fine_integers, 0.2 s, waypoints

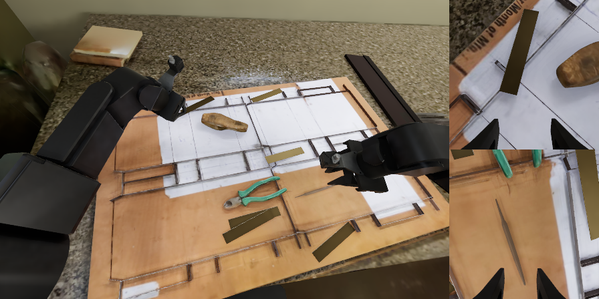R 432 -187 107, 13 19 -97, 99 -9 11, 26. L 667 178 94, 44 -36 -82, -63 -78 1, 42. Camera 284 110 506, 50 -11 -86, -9 -99 8
43204,-18715,10742,-22482,-20854,-3528,2603,66706,17773,9425,26563,-9306,8291,4200

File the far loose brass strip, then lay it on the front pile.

43148,-19096,10613,-22269,-21133,-3032,2644,68317,17609,9681,26553,-9308,8298,4219
